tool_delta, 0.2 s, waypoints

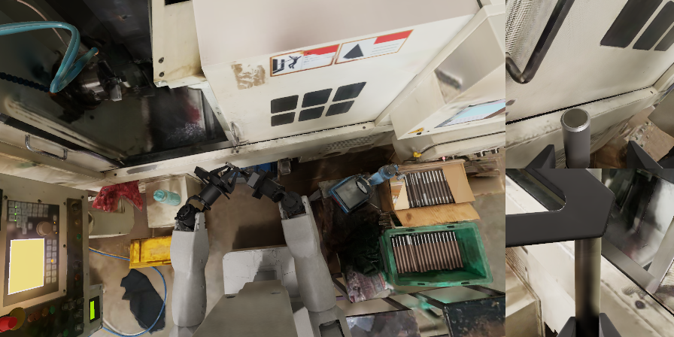R -100 907 186, -79 30 53, 52 -13 84, 12. L -134 857 194, 63 12 77, 70 -51 -50, 38. Base. Head -10 52. Camera 1150, -8 97 22, 100 8 0

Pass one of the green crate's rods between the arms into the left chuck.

R501499500500500500488 L500494499502500500462 B500500500 E500500
